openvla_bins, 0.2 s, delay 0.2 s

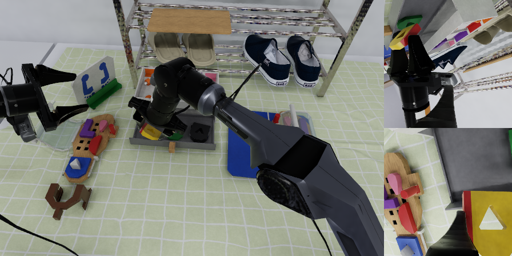R -102 3 639, -34 46 82, 88 47 10, 51. L -255 -76 542, 71 -23 67, -44 -88 16, 71. Camera 579, 2 -64 -77

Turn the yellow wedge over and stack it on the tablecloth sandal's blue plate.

131 122 111 99 115 160 29 153 131 126 128 140 141 184
